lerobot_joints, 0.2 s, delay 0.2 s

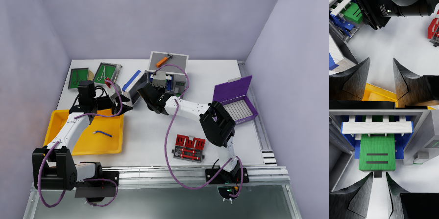R joints 50 116 87 -14 51 37, 410 9 132, 89 -14 -43, -16 -99 0, 23. L joints -2 72 45 -8 63 32, 300 149 195, 33 -91 -26, -94 -34 0, 44. Camera -168 7 956, 49 -2 -87, -3 -100 1
{"right_j1.pos": 50.1, "right_j2.pos": 115.7, "right_j3.pos": 86.8, "right_j4.pos": -14.4, "right_j5.pos": 51.3, "right_j6.pos": 36.5, "right_grip.pos": 27, "left_j1.pos": -2.2, "left_j2.pos": 71.6, "left_j3.pos": 45.5, "left_j4.pos": -8.1, "left_j5.pos": 63.2, "left_j6.pos": 32.1, "left_grip.pos": 53}

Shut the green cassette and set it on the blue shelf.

{"right_j1.pos": 46.2, "right_j2.pos": 119.1, "right_j3.pos": 90.0, "right_j4.pos": -8.1, "right_j5.pos": 48.0, "right_j6.pos": 30.4, "right_grip.pos": 26, "left_j1.pos": -2.2, "left_j2.pos": 71.6, "left_j3.pos": 45.5, "left_j4.pos": -8.0, "left_j5.pos": 63.2, "left_j6.pos": 32.1, "left_grip.pos": 53}
